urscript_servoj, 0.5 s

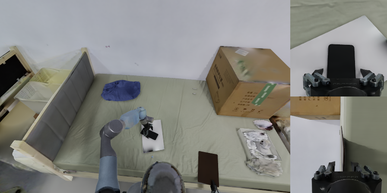R joints -114 52 35 80 122 -14 -62, 234 -460 3, 99 11 0, 0 0 -100, 41. L joints 148 77 -82 -50 -49 -1 61, 580 35 18, -12 -32 -94, -93 36 0, 94. Camera -59 55 1233, 68 4 -74, 9 -100 2
servoj([-1.9968, 0.9062, 0.6102, 1.3977, 2.1237, -0.2374, -1.0740]) # right
rq_move(154) # right
servoj([2.5770, 1.3376, -1.4284, -0.8717, -0.8537, -0.0224, 1.0577]) # left
rq_move(23) # left

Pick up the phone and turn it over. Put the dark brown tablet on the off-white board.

servoj([-1.9975, 0.9067, 0.6100, 1.4000, 2.1228, -0.2350, -1.0718]) # right
rq_move(255) # right
servoj([2.5830, 1.3325, -1.4520, -0.8722, -0.8289, -0.0198, 1.0657]) # left
rq_move(132) # left
